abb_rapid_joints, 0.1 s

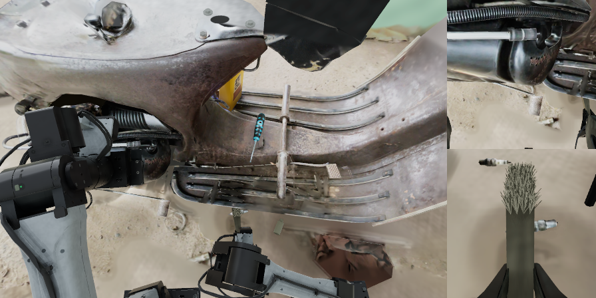R joints 74 154 35 59 55 58, 207 1 101, 87 6 -50, 3 -100 -6, 18. L joints 14 76 99 -83 6 10, 275 278 571, 50 2 -86, 3 -100 0, 98. Camera 37 52 1068, 48 -1 -88, -4 -100 -1
T_ROB_R: MoveAbsJ [74.3,153.6,34.8,59.4,54.8,58.3], vmax, fine, tool0;
T_ROB_R: g_MoveTo 17.9;
T_ROB_L: MoveAbsJ [13.8,75.8,98.6,-83.0,6.0,10.3], vmax, fine, tool0;
T_ROB_L: g_MoveTo 98.2;

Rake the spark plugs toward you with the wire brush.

T_ROB_R: MoveAbsJ [72.7,165.4,46.2,66.9,63.2,47.3], vmax, fine, tool0;
T_ROB_R: g_MoveTo 0.0;
